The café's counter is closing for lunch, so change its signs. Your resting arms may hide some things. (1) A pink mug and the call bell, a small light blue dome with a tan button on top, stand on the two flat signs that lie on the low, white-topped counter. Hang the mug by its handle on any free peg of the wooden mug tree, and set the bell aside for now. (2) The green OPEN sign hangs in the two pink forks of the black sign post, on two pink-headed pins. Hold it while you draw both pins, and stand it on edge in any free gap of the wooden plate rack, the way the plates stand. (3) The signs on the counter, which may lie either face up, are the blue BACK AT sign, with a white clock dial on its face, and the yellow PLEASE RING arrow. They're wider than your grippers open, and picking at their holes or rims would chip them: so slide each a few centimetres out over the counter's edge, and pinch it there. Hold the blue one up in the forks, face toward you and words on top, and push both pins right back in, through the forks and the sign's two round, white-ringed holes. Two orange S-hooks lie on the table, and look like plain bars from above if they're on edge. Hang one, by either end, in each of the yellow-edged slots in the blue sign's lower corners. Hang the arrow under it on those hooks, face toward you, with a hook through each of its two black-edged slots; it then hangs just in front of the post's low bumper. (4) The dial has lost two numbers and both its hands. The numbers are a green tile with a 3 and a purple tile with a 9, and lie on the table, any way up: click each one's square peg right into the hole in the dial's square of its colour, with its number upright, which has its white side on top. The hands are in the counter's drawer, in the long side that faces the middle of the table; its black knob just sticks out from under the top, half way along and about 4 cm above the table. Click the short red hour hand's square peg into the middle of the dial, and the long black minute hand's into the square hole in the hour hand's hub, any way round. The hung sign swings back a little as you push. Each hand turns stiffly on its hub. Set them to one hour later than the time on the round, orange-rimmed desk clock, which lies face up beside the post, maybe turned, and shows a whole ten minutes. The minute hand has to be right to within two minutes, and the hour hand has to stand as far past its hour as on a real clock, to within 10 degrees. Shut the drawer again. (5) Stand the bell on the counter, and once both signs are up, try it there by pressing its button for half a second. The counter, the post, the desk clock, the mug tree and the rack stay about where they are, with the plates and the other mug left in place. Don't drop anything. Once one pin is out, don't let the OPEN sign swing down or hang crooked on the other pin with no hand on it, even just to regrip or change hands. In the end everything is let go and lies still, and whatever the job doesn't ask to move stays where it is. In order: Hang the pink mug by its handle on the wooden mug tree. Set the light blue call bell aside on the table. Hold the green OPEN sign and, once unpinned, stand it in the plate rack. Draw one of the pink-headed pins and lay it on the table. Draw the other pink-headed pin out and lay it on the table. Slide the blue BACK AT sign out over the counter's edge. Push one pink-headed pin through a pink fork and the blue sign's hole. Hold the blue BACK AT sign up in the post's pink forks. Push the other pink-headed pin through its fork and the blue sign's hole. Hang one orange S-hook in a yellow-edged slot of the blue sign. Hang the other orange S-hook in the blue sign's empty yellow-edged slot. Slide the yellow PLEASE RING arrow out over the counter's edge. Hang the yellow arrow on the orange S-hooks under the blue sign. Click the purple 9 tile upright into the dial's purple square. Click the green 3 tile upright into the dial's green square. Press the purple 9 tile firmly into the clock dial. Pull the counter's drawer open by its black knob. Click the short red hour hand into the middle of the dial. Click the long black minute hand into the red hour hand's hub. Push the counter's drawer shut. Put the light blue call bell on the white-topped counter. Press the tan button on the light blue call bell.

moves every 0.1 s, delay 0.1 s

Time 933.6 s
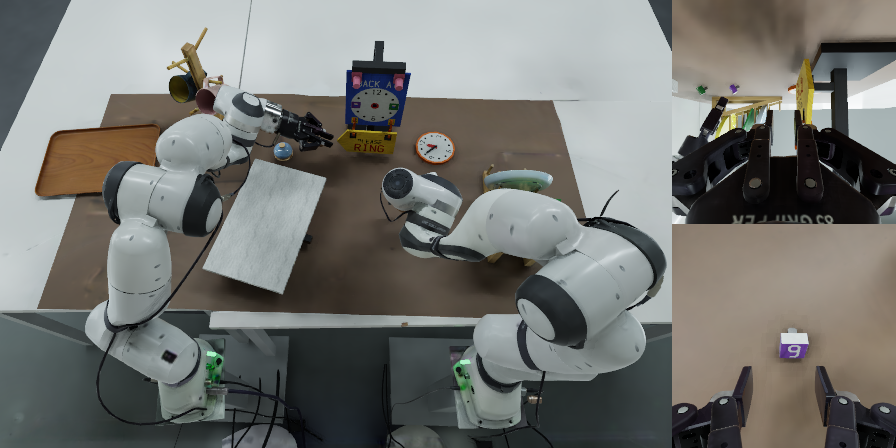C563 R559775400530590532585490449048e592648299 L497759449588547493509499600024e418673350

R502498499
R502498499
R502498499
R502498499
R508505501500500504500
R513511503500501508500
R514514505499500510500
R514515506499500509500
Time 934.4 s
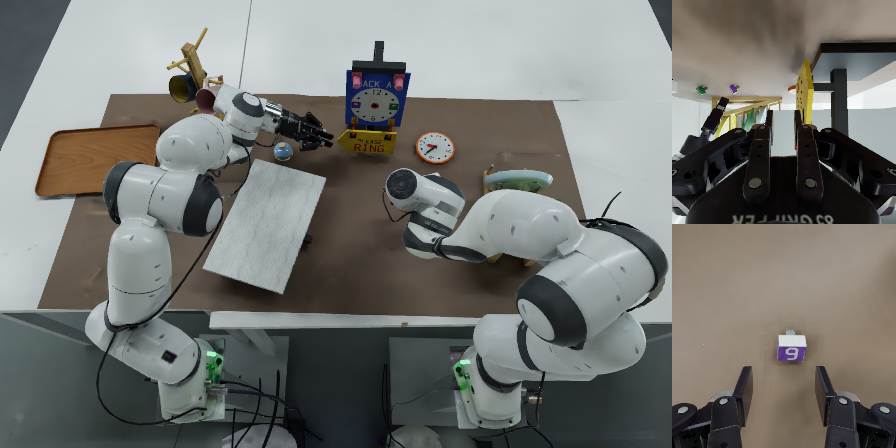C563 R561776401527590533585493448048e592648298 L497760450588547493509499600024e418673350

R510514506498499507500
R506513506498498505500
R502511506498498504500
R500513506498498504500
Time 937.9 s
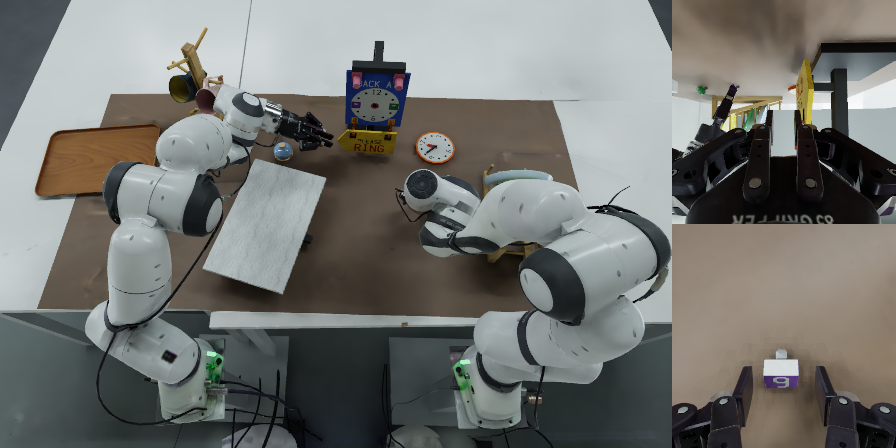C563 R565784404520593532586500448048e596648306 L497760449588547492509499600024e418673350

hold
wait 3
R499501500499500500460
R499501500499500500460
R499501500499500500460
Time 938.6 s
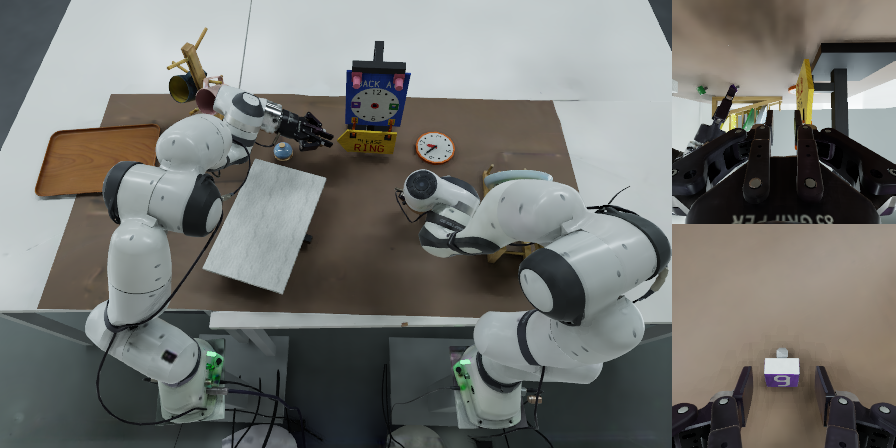C563 R565784403520593532586500449040e596648306 L497760449588547492509499600024e418673350

R500501500499500500468
R500501500499500500476
R500501500499500500476
R499501500499500500476
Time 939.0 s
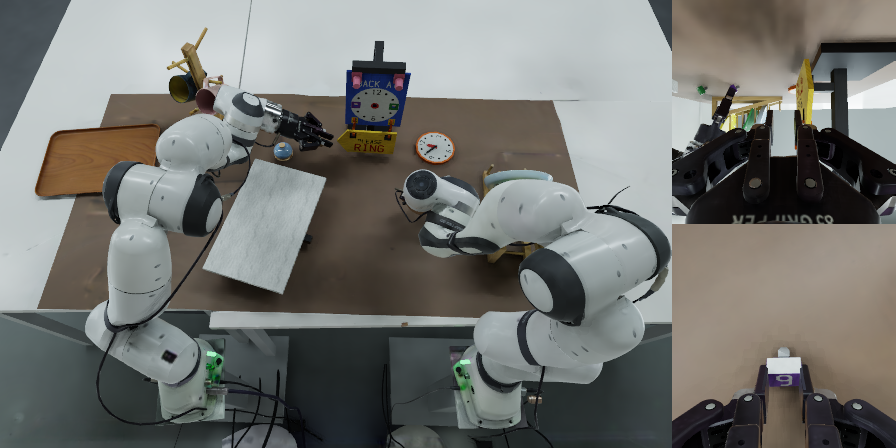C563 R565784403520593532586499449024e596648306 L497759449588547492509499600024e418673350

hold
hold
hold
hold
R499489501
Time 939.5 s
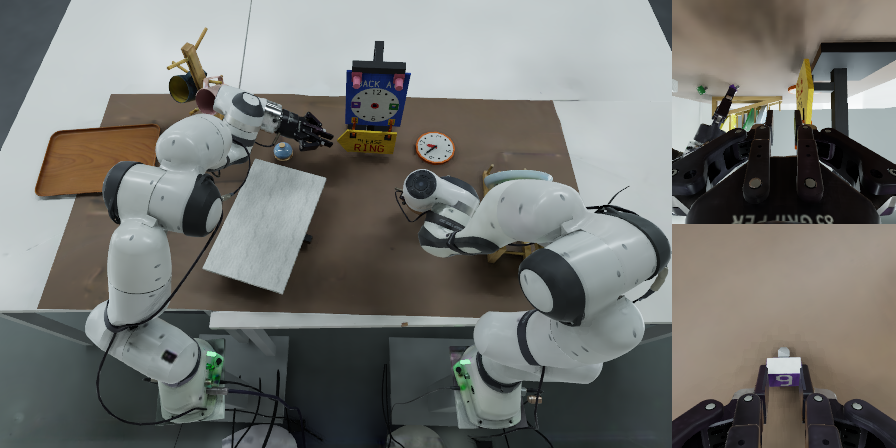C563 R565784403520593532585499448024e596648306 L497759449588547492509499600024e418673350

R499477501
R499465502
R500455503504499499490
R495453508507497497490
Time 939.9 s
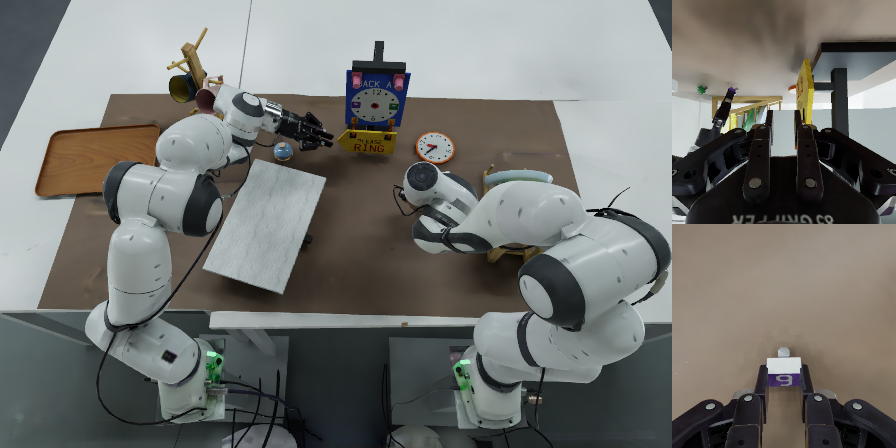C563 R563780403518594528586499448024e595648303 L497759449588547492509499600024e418673350

R491456512510496496490
R481458519512494496490
R473459524513492496490
R466457530515490495490
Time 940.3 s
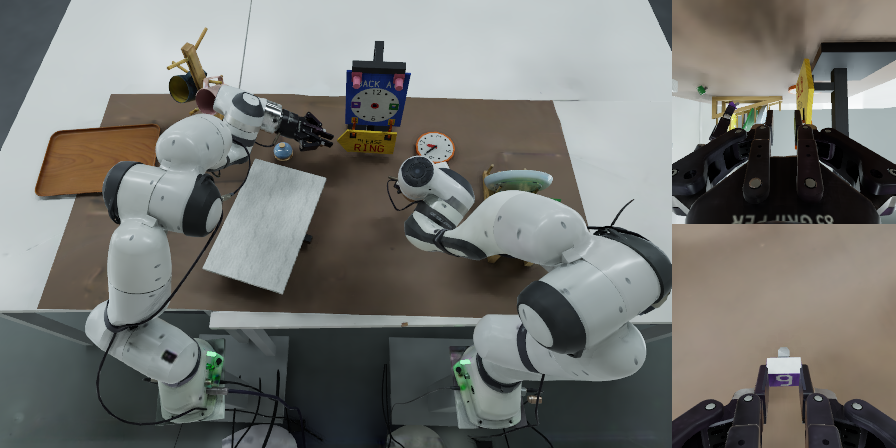C563 R557767407518591538589501454024e592647295 L497759449588547492509499600024e418673350

R462456534516490495490
R459455536517490495490
R459455537517491495490
R458457539516491496490
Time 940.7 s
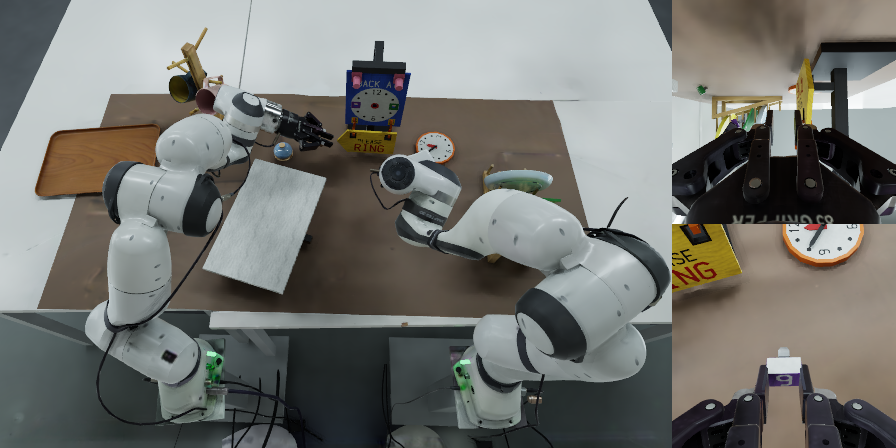C563 R546755414518584551593502464024e591647294 L497759449588547492509499600024e418673350

R456459541515490497490
R455462543515490498490
R454464544514490498490
R454465544514490499490
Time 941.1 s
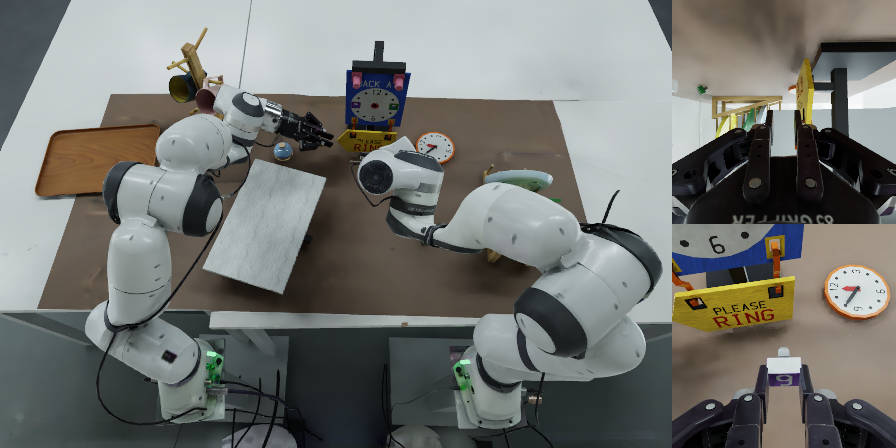C563 R533741423517573566597500475024e590648297 L497759449588547492509499600024e418673350

R453466544513489499490
R456469542512490500490
R459472540511491500490
R468480537508493501490
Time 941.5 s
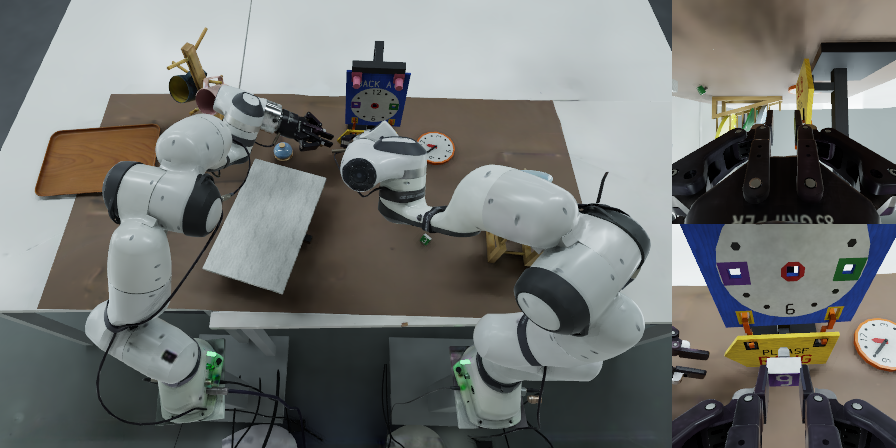C563 R519728434511561578599498487024e592649306 L497759449588547492509499600024e418673350

R474487535506495501490
R484495537504497502490
R491500539503498502490
R495504531502499502490
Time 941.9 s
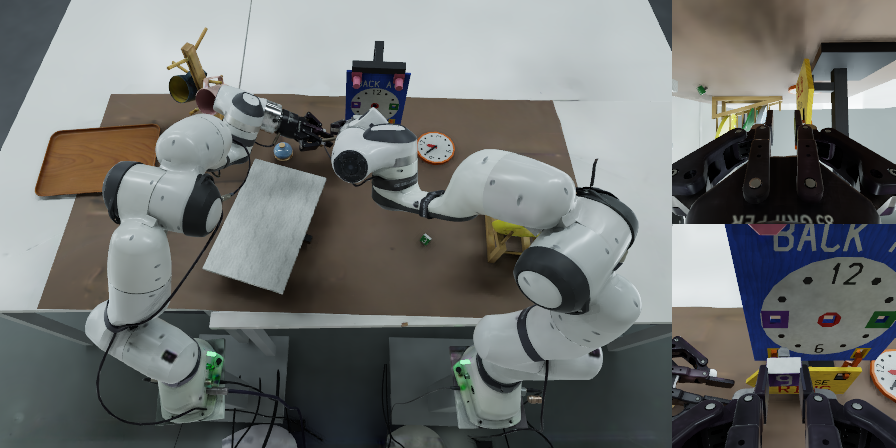C563 R514724442509557582600498491024e593651314 L497759449588547492509499600024e418673350

R496506523
R496506516
R497504511
R498502510
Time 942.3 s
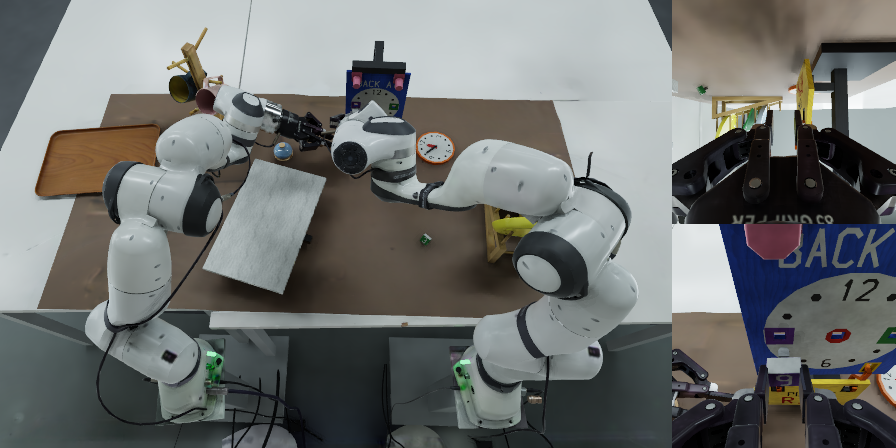C563 R514725445508558581600499491024e594652319 L497760449588547492509499600024e418673350

R499502510
R499503509
R498504506
R498503504
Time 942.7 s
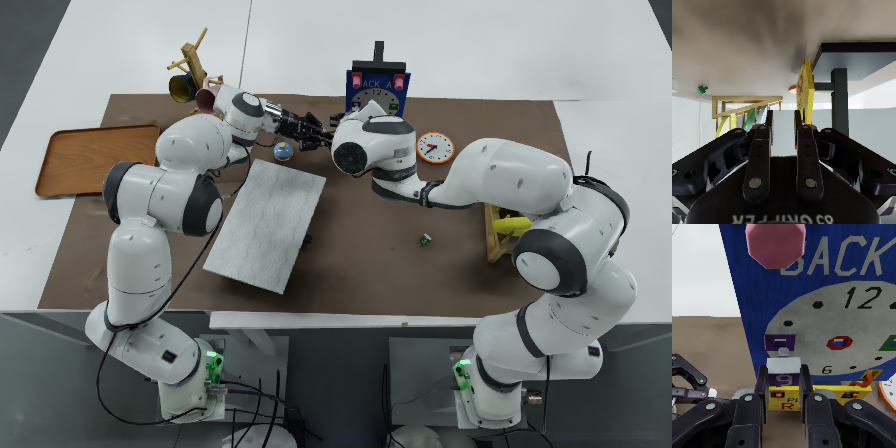C563 R514725447508556582600498491024e594653320 L497759449588547492509499600024e418673350

R498501501
hold
R499498499
R500498499
